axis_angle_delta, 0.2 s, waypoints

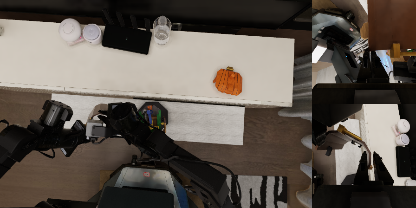R 367 148 229, 25 78 -58, 95 -10 28, 11. L 280 184 212, -11 -41 -91, 83 -54 14, 4. Camera 384 -34 870, 5 1 -100, 8 -100 -1

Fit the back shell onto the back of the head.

right position: 0.0 0.0 0.0; rotation: 0.32 0.21 0.92 0.2; gripper: 0.0
left position: 0.0 0.0 0.0; rotation: 0.26 0.90 -0.35 0.1; gripper: 0.0
